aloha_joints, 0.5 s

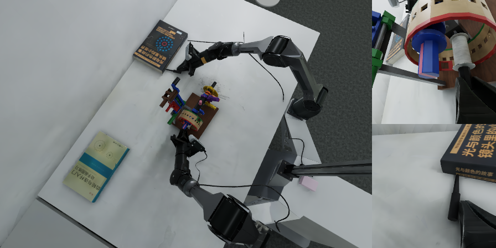R joints -2 143 -98 -84 -33 78, 610 -199 14, 69 51 -52, 45 -86 -24, 0. L joints -5 121 -58 77 -51 15, 418 86 52, 41 -79 -46, -71 5 -71, 15. Camera 321 237 876, 13 -22 -97, -87 -49 0
[-0.081, 2.118, -1.016, 1.352, -0.891, 0.258, 0.16, -0.036, 2.491, -1.714, -1.459, -0.572, 1.370, 0.00]

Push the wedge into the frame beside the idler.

[-0.081, 2.118, -1.016, 1.352, -0.891, 0.258, 0.00, -0.037, 2.489, -1.723, -1.449, -0.583, 1.352, 0.00]
